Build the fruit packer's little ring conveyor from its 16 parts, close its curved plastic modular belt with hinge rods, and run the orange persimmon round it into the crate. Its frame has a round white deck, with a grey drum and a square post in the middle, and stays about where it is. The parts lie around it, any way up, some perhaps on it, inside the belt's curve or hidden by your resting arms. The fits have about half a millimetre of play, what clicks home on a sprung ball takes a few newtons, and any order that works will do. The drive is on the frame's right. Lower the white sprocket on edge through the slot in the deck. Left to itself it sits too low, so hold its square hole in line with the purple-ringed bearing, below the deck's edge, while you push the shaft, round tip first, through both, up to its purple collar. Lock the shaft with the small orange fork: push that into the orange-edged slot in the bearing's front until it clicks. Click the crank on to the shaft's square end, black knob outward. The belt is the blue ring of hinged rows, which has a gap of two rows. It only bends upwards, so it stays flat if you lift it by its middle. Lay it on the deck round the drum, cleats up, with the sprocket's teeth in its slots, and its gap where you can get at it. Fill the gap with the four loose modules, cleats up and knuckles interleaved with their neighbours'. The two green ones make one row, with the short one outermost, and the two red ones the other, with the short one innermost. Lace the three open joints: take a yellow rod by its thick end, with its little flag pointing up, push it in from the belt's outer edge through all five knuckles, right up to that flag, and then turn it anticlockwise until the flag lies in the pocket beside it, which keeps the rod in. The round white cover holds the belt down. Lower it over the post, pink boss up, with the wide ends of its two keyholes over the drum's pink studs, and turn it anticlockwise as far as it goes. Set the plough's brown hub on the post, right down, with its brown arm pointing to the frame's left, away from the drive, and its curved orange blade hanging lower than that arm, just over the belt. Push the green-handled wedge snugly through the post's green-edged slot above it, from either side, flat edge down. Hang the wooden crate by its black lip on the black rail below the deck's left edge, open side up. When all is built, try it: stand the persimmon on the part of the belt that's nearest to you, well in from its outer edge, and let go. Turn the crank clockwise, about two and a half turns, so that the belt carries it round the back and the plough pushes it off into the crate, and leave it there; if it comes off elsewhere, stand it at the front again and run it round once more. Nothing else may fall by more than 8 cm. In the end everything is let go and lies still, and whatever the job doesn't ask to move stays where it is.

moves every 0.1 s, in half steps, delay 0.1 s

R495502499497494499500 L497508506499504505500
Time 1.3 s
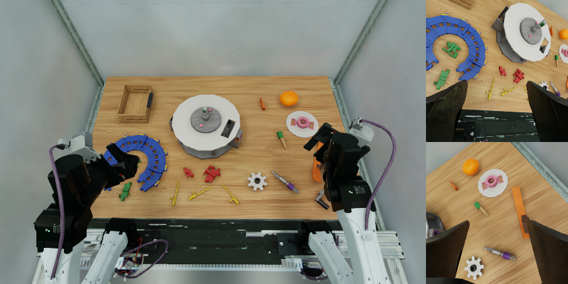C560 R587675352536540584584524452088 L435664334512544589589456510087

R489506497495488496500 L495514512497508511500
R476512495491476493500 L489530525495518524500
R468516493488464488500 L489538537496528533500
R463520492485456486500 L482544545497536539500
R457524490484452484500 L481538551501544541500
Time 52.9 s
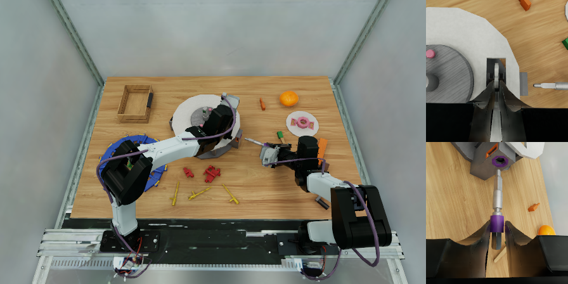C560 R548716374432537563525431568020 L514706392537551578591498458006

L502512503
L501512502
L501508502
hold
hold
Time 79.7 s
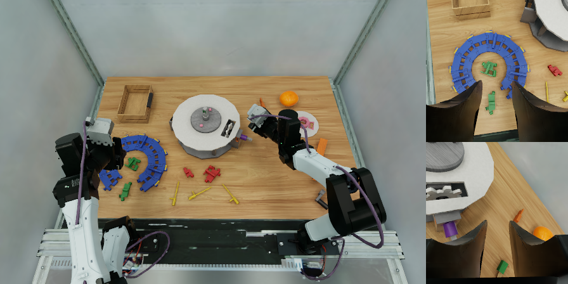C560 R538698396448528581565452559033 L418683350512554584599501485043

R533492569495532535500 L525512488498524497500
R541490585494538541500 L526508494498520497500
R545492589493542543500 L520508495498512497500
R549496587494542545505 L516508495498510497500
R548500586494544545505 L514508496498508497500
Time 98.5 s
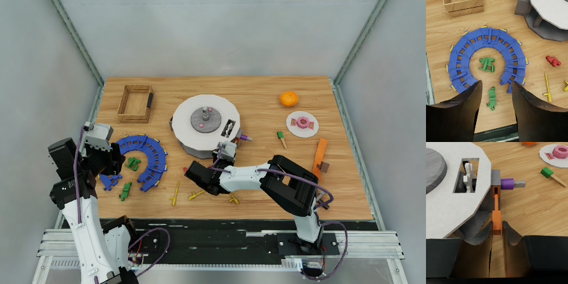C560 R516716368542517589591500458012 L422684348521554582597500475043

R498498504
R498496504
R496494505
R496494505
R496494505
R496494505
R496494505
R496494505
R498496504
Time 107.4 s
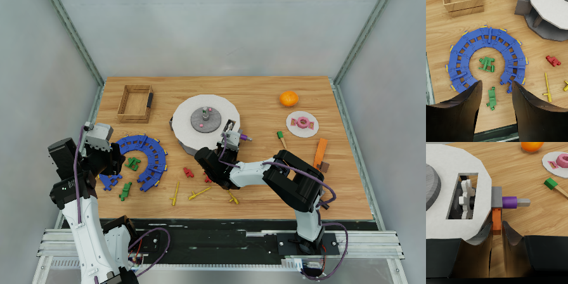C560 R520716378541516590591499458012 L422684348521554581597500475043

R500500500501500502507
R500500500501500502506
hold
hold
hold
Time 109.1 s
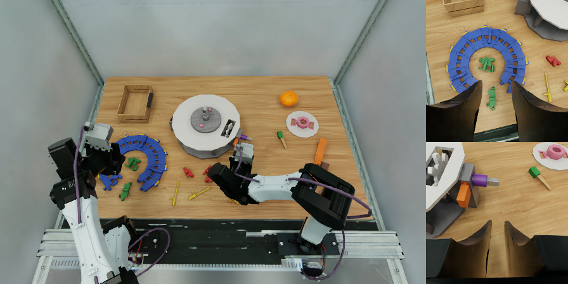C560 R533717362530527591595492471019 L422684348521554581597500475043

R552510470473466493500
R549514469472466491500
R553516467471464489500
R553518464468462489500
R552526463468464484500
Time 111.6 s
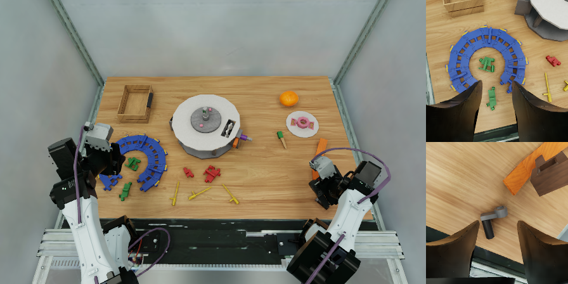C560 R596723329484585550582483555060 L422684348521554581597500475043

R498500504499484510507
R497498506502484511500
R499498505502486511500
R499498505500488512500
R495496507500490512500
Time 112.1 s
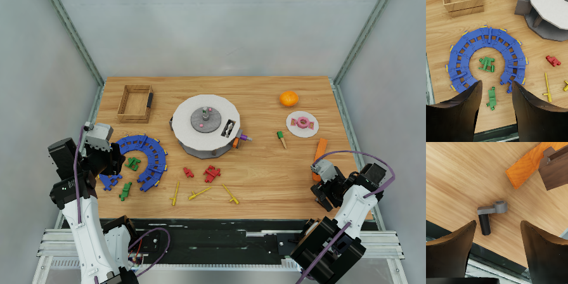C560 R599725327482587547578483560067 L422684348521554581597500475043

R492492510503492512500
R489490509503494512500
R487488510503496512500
R485488511503496512500
R485490511504498514500
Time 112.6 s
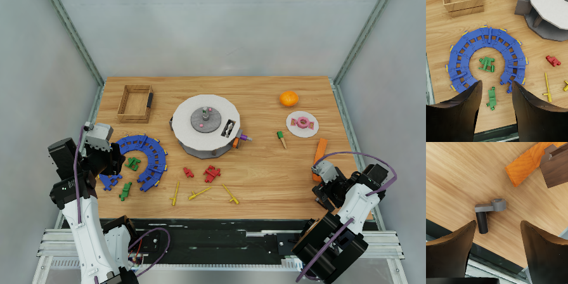C560 R600725327482587546576483562067 L422684348521554581597500475043

R485490511504498514500
R485490511504498514500
R484490509504498514500
R484490509502498515500
R483490510502498515500
R483490510502498515500
R484490512504498514500
R484490512504498514500
R484490512504498514500
R483490510502498515500
R483490510502498515500
R484492509503498512500
R485492506503498512500
R485494506502498511500
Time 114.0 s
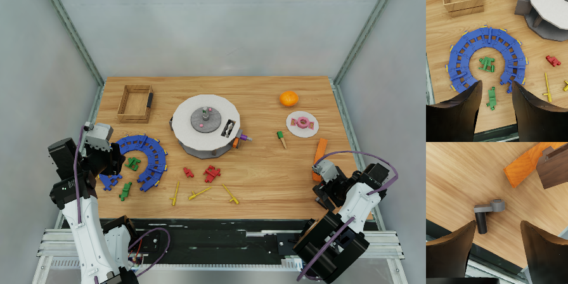C560 R600725327481587546576483562067 L422684348521554581597500475043

R486494508502498511500
R486494508502498511500
R486494508502498511500
R488494507502498511500
R488494507503498510500
R488494507502498511500
R486494508502498511500
R486494508502498511500
R486492508503498510500
R488494507503498510500
R488494507502498511500
R486494508502498511500
R486492508503498510500
R486492508503498510500
R488492507503498510500
R486494508502498511500
R486492508503498510500
R486492508503498510500
R488492507503498510500
R488492507503498510500
R486492508503498510500
R486492508503498510500
R489492509503498510500
R489492509503498510500
R486492508503498510500
R487492510503498510500
R489492509503498510500
R489492509503498510500
R486494508502498511500
R487492510503498510500
R489492509503498510500
R489492509503498510500
R488494507503498510500
R487492510503498510500
R487492510503498510500
R488494507503498510500
R488494507503498510500
R488494507502498511500
R486494508502498511500
R488492507503498510500
R489492509503498510500
R489492509503498510500
R488494507503498510500
R489492509503498510500
R489492509503498510500
R489492509503498510500
R489492509503498510500
R489492509503498510500
R488494507502500508500
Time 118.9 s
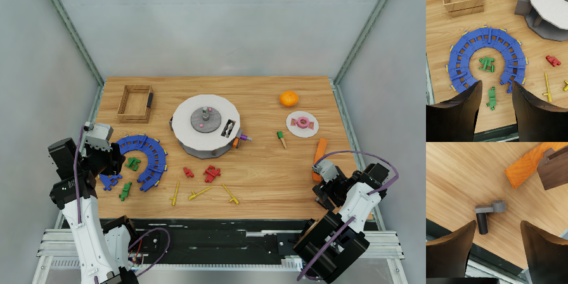C560 R599725328479586547576484563067 L422684348521554581597500475043

R490498503501500506500
R494500501
R496500500
R496500500
hold
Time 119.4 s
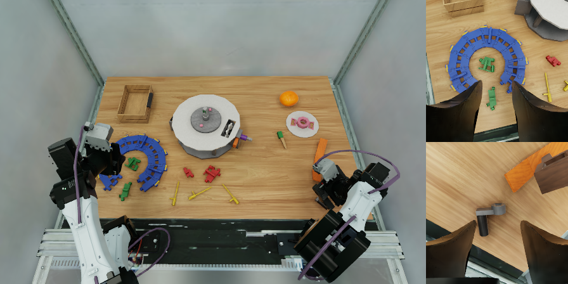C560 R598724328478585547576485563067 L422684348521554581597500475043

R493504495499498503500
R488506491498494504500
R484518493498494504500
R484528496498494504500
R485534497
R486540499
R488536503
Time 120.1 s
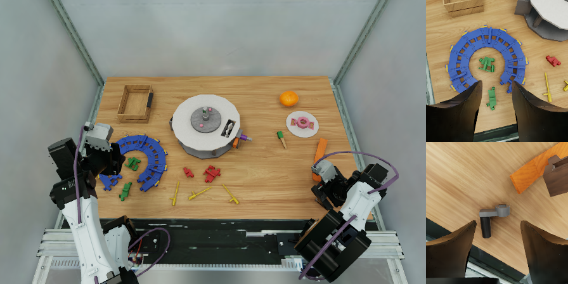C560 R597727328475585546575487565067 L422684348521554581597500475043

R491532505
R491532505
R492528502
R492528502
R494528501
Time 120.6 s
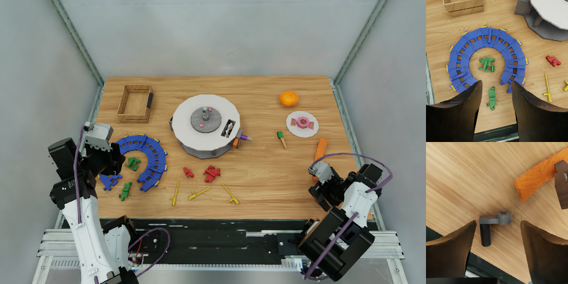C560 R596730329475585546574486566067 L422684348521554581597500475043

R493526500
R494522497
R493518495
R493516495
R491516493
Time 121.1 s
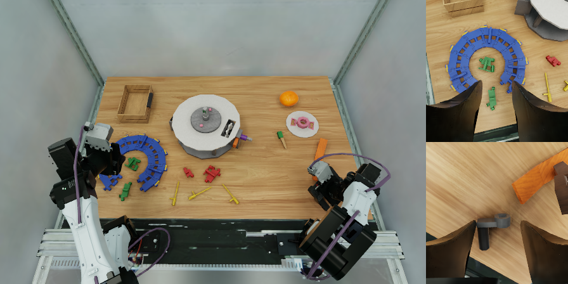C560 R596731330475585547574485566067 L422684348521554581597500475043

R490516492
R490516492
R490516492
R490516492
R490516492
R490516492
R493514492
R498508497
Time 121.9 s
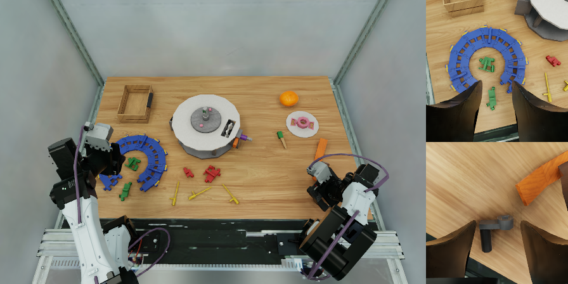C560 R595732329474585546574488566067 L422684348521554581597500475043

R502504499
hold
hold
hold
hold
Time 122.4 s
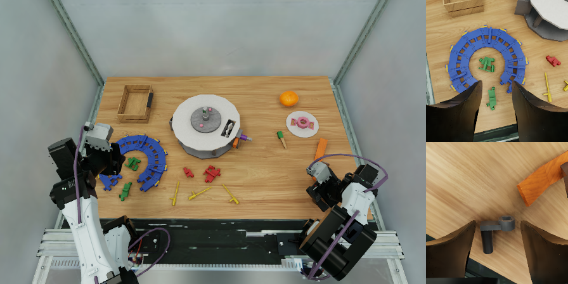C560 R595733329474585546575488565067 L422684348521554581597500475043

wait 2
R502500499499500498468
R502500499499500498468
R502500499499500498477
R502500496499500498485
R502500496499500498486
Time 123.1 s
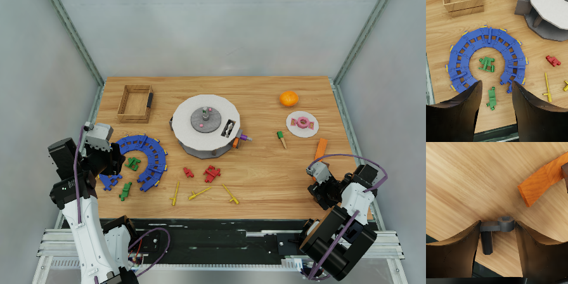C560 R595733329474585546575488565051 L422684348521554581597500475043

R502500496499500498485
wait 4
R502488499
R501474497
R500444500
R502416503
R504382507
R499366503
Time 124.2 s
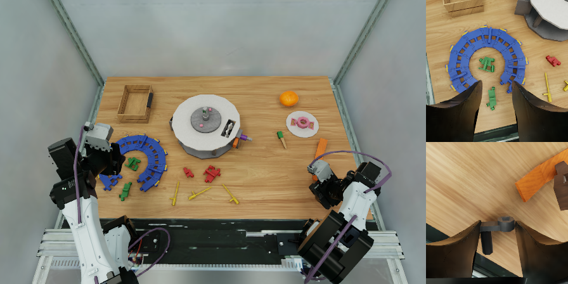C560 R596723330476585547575485565051 L422684348521554581597500475043

R489356497
R482352492495498507490
R457386506490494511490
R436422521487488514490
R425460530482488517490
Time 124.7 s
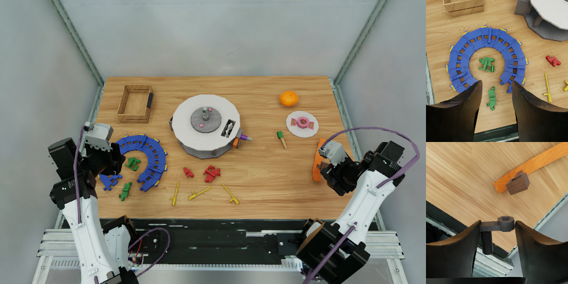C560 R593698334475585547571483569051 L422684348521554581597500475043

R429486537481492516490
R439500547485498511490
R439512559489496509490
R463506552497502506490
R465508560499502505490
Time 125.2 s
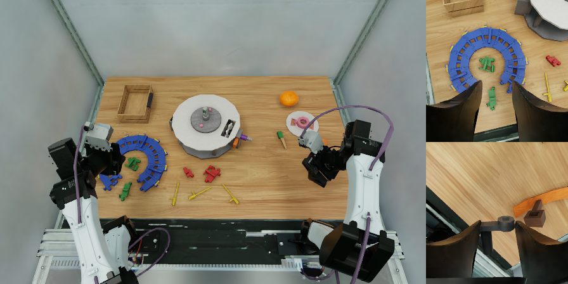C560 R578701339463588530562500578051 L422684348521554581597500475043

R459508565499500505490
R445514576497494506490
R456506567501496506490
R459502573504498507490
R456502575506496506490
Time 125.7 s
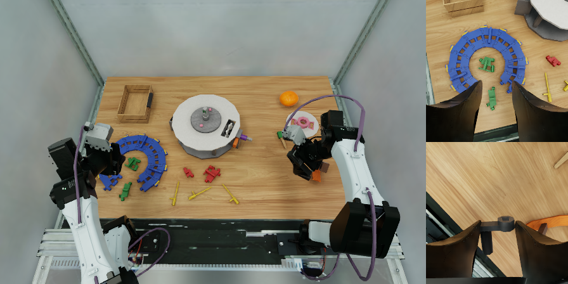C560 R570706347458588522559508581051 L422684348521554581597500475043

R443506584502492508490
R451504570504494507490
R451504570502494508490
R446502573503494510490
R433506583503490512490
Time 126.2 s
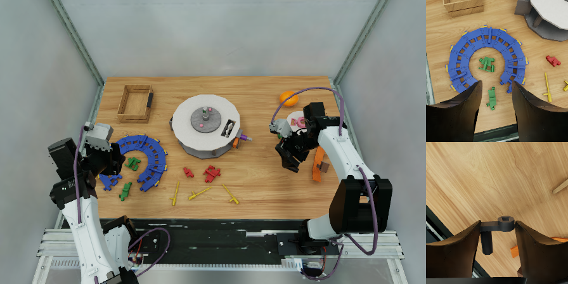C560 R561710356456588515553512584051 L422684348521554581597500475043

R443504568503492512490
R441504565501492513490
R438500564502492515490
R433500567500490516490
R435504559500490516490
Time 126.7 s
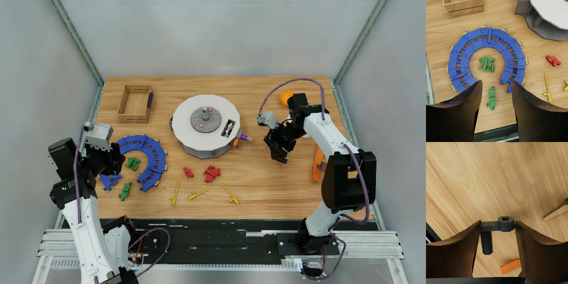C560 R552715366453588508547517587051 L422684348521554581597500474043

R450496545502494515490
R457490537504498514490
R457486534503498512490
R456486535503498512490
R458488531503498512490
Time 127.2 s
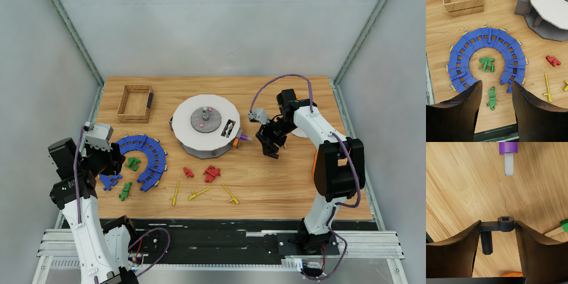C560 R546717371451587505543519588051 L422684348521554581597500474043

R464490526503498512490
R466488525503500512490
R463486528503500512490
R462486529503500512490
R467486526504498511490
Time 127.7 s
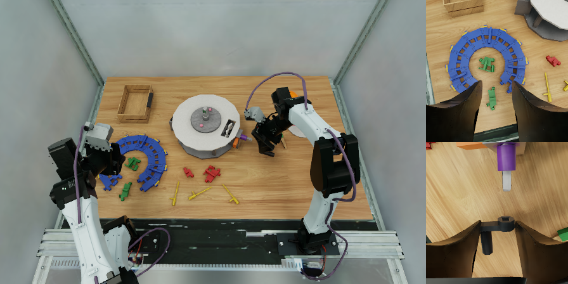C560 R543718373450587504543521588051 L422684348521554581597500474043

R473486521504500511490
R478484518504500511490
R481484518504500511490
R481484518503500510490
R481484518503500510490
R481484518503500510490
R481486516503500510490
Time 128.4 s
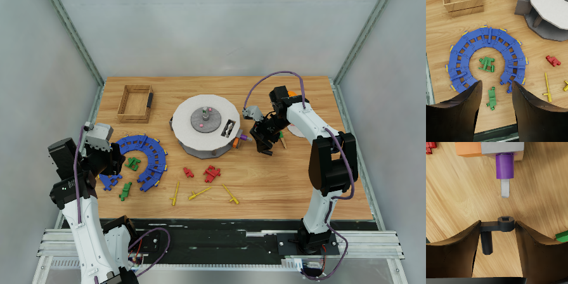C560 R542718374450587504542520588051 L422684348521554581597500474043

R480486514503500510490
R482488513503500510490
R484490509502500508490
R485490511502500508490
R485490511502500508490
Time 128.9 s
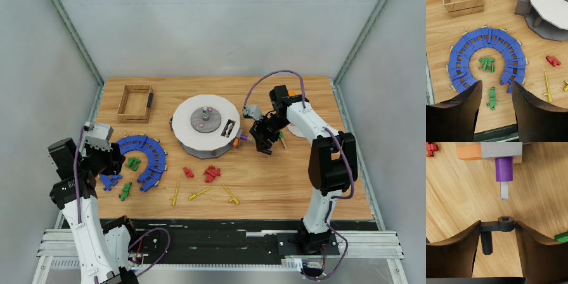C560 R542718374449586504542521588051 L422684348521554581597500474043

R485490511502500508490
R485490511502500508490
R485490511504500507490
R485490511504500507490
R487492510503500505490
R489492509
R492492510
R492492510
R492494510
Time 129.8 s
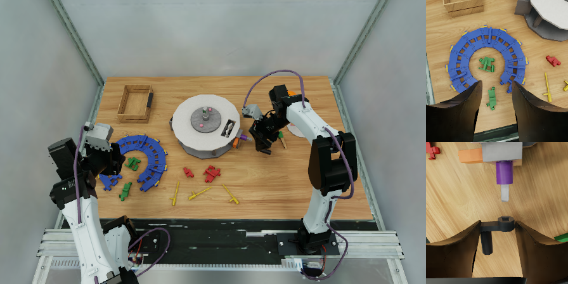C560 R541717375448585504542521588051 L422684348521554581597500474043

R492494507
R492494507
R492494507
R492494507
R492494507
R492494507
R492496507
R495498503
R497500502
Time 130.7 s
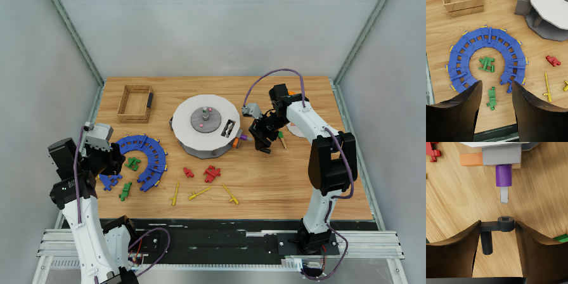C560 R540716376447585505542521588051 L422684348521554581597500474043

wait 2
R492500502
R486502504502500503490
R481502504
R481502507
R488504503
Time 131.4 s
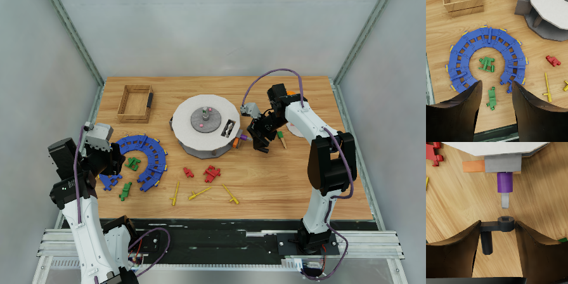C560 R538716376446584506541521589051 L422684348521554581597500474043

R494504501
hold
hold
hold
hold
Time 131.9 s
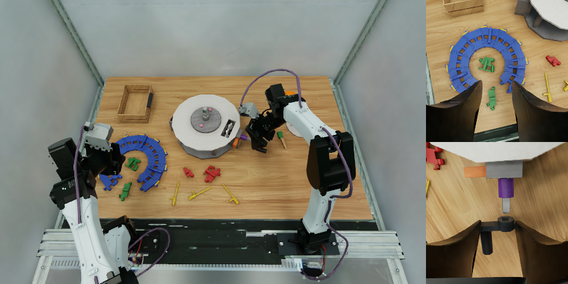C560 R537717376445584506542521589051 L422684348521554581597500474043

R495500503
R490502506
R491502505
R493500504
R498498504
R499496505
R499496505
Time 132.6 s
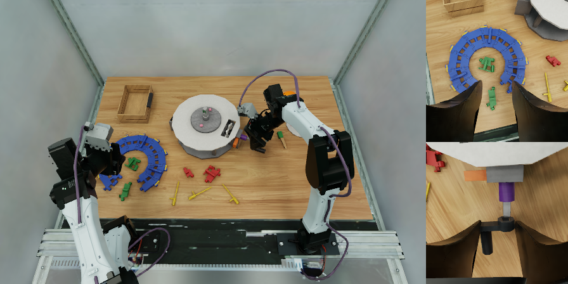C560 R536717377445584505542522588051 L422684348521554581597500474043

R500496504
R499496503
R499496503
R499496503
R499496503
R499496503
R499496503
R499496503
R499498503
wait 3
R497500502
R493500504
R488500507
R486502508
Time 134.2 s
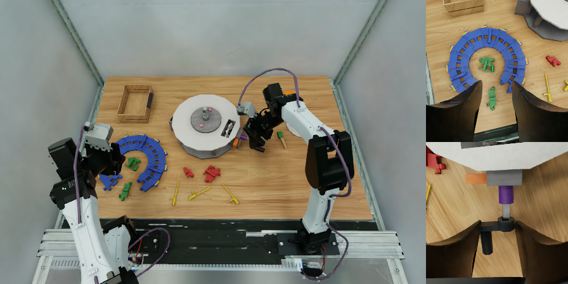C560 R534716377445583506541521589051 L422684348521554581597500474043

R491504505
R495502503
hold
hold
R498502504
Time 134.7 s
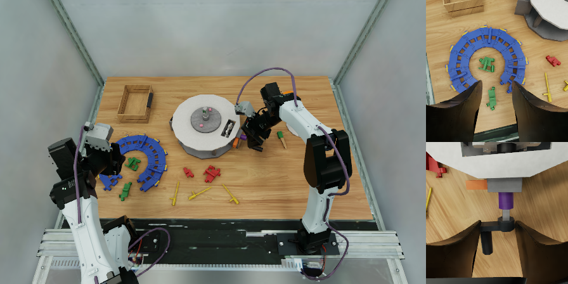C560 R533716378445583505541522588051 L422684348521554581597500474043

R496502505
R490502506
R483500507
R483500507
R480500509
R477500511
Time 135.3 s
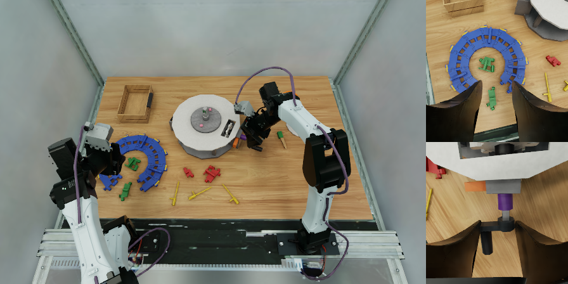C560 R532717378446584505543522588051 L422684348521554581597500474043

R481502511
R483502510
R483500510
R484500509
R488500507
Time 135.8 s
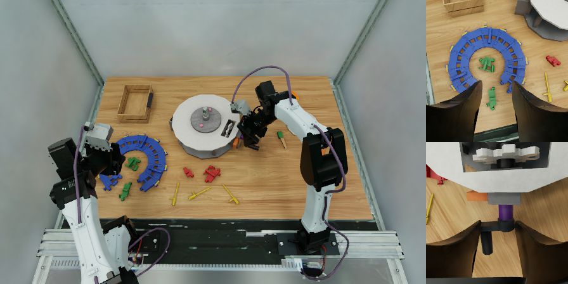C560 R529717380446584505542522588051 L422684348521554581597500474043

R493502504
R493500504
R493500504
R493500504
R493500504
R493500504
R493500504
R493502504
R493500504
R494500506
R494500506
R494500506
R494500506
R493500504
R493500504
R495500503
R495500503
R495500503
R493500504
R493500504
R495500503
R497500502504500502514
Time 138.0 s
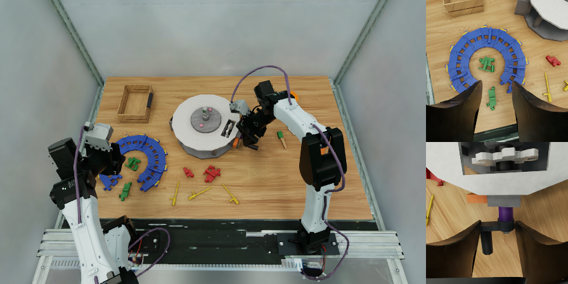C560 R529717380446584505543522588051 L422684348521554581597500474043

R500500500504500502514
R500500500504500502512
R509502492
R518504487495502499500
R520504483492504498500
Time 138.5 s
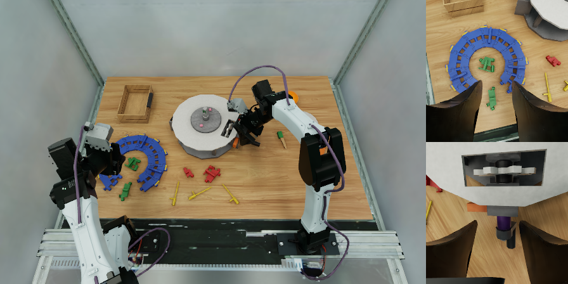C560 R526716382444583508541518590063 L422684348521554581597500474043

R517506481492502498500
R517506481492502498500
R517506481492502498500
R517506481494502497500
R517506481494502497500
R518506483494502497500
R518504483494502497500
R518504483494502497500
R518504483494502497500
R518504483494502497500
R518504483494502497500
R516504484494502497500
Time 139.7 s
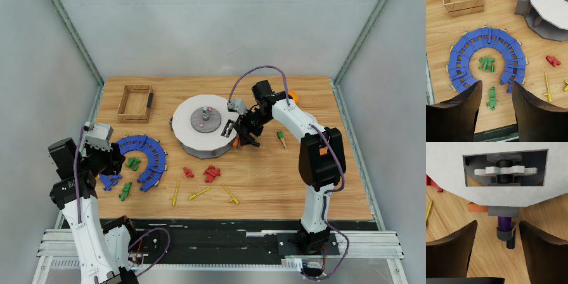C560 R527717381444583507540519589063 L422684348521554581597500474043

R515500486496502498500
R511496491
R510494494
R508490498
R508488498
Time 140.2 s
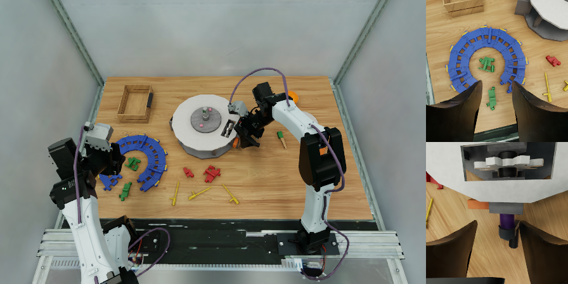C560 R528718380445583506541521589063 L422684348521554581597500474043

R507490496
R508490498
R508490498
R508490498
R510484497 L494494501502494499500
R512478497 L487488501502488499500
R521454500 L473478502502476499500
R528432500 L460466503504464500500
R508408509507498500500 L454456504507460500500
R484392516513498502500 L451450503507458500500
R466394513514496504500 L454450504508460502500
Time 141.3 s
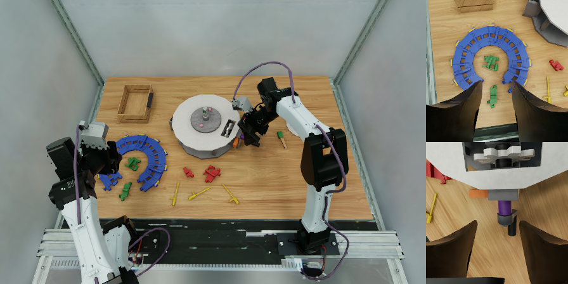C560 R530709382445583507543520588063 L418681348511554583599499488043

R449408504515498505500 L454452504508460502500
R432422495513498506500 L455456503508460502500
R423428494512500509500 L455456503508462502500
R443440501511502507500 L465462504508470502500
R440452500513504511494 L465458504510472501500
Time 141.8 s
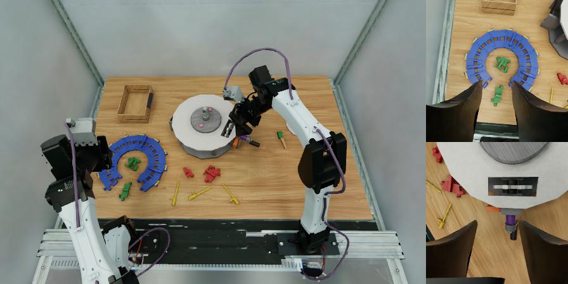C560 R519697381441580511538516591063 L411676348494553584600500508043

R432464495515506514494 L464458505510470501500
R413468493520506518500 L461452504510466501500
R428472496519506517500 L468456505511472503500
R421474500520506518495 L475468505508480502500
R422478506521508520495 L482478506508486502500
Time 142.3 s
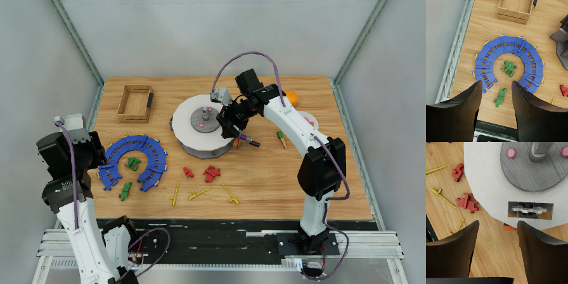C560 R506694377435575513535514592057 L407672348483551584598500520043

R411482503522508522500 L487478505506490503500
R428480507522508517500 L490478506506492503500
R421472507524508521495 L490478506508494502500
R419470512525510523495 L490478506508494502500
R409470507526510524500 L490478506508494502500
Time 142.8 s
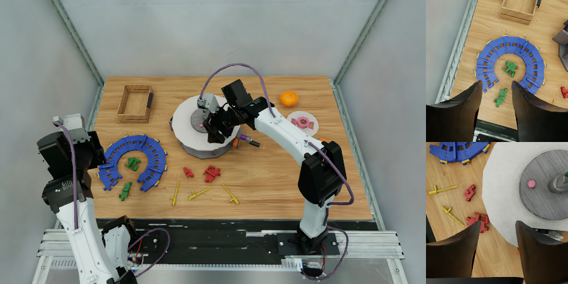C560 R493696373428567518534512593049 L407672348481552584598500522043

R426470513524510521500 L492478507508496502500
R422468509524510521495 L492478507508496502500
R418466511526512524495 L492478507508496502500
R407466508527512526500 L492478507508496502500
R424466509523510524500 L492478507508496502500
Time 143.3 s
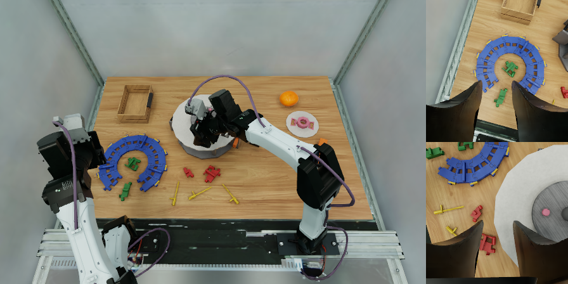C560 R479696370422559523533508594044 L407672348481551584598500522043

R420462510521510525495 L492478507508496502500
R419468512522512526495 L493482504505496501500
R407478508522512526500 L494488501
R423490508518512522500 L496496500
R419502504517510520500 L496498500
